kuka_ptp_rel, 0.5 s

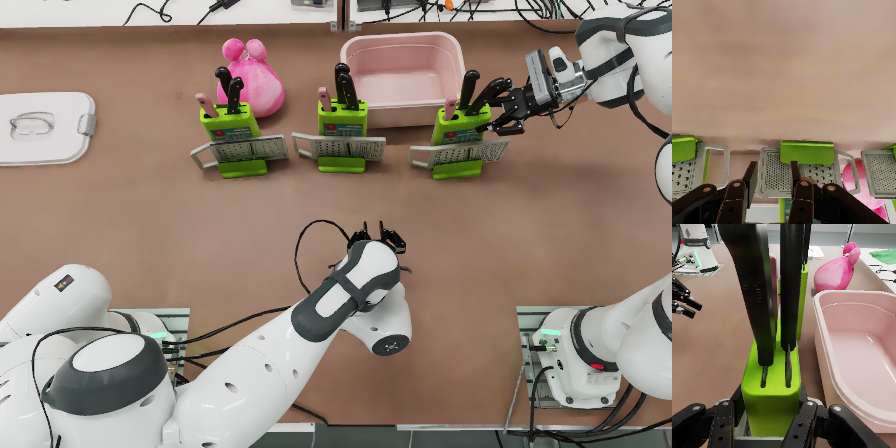R joints 46 18 -46 -128 76 106 -141, 511 -318 181, -4 81 -58, 100 5 1, 49. L joints 51 -49 -129 -115 36 145 58, 262 -55 101, 82 1 -57, -2 100 -1, 32. Camera -45 29 1035, 32 1 -95, -1 -100 -1

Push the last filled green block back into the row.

R: PTP_REL {A1 -1.15, A2 1.18, A3 0.79, A4 1.56, A5 0.50, A6 -0.41, A7 0.18}
R: GRIP(7.8)
L: GRIP(32.4)
